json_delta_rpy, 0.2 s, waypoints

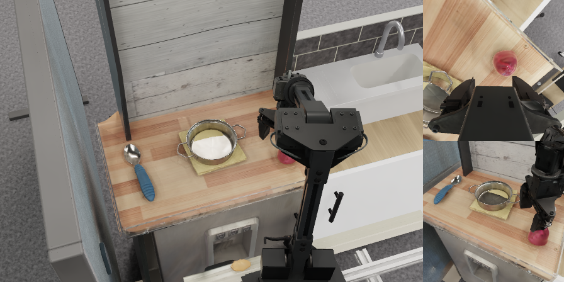R 266 -80 65, 2 3 -100, -77 -63 -4, 50. Camera -283 225 897, 56 -18 -81, -30 -96 0

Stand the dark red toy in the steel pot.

{"arm": {"position": {"x": 3.1, "y": -11.5, "z": 4.0}, "rotation": {"roll": -1.1, "pitch": -0.2, "yaw": -1.4}, "grip": 0.99}}
